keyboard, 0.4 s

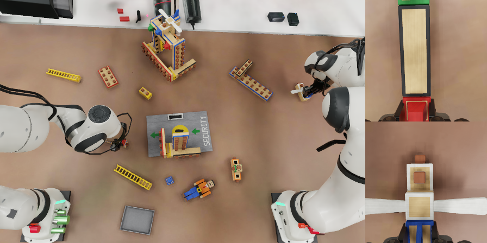R 707 1068 566, -1 100 0, 98 1 21, 31. L -243 1069 298, 1 100 0, 28 0 96, 31. Camera 1117, 4 93 35, 100 -4 0

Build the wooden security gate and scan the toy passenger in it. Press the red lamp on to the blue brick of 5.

R> r2 x26 L> x26
